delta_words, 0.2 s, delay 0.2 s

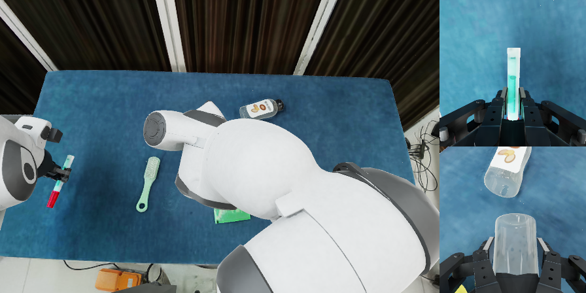R 15 837 354, 44 85 31, 57 1 -82, 52. L -417 780 215, 1 100 0, 98 -1 -21, 14. Camera 873, 1 93 36, 100 -1 0

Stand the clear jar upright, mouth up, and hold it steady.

R right 15 up 38 near 6 tipnear 11 cw 4 tipleft 17 close 40 L right 11 down 1 cw 2 close 14
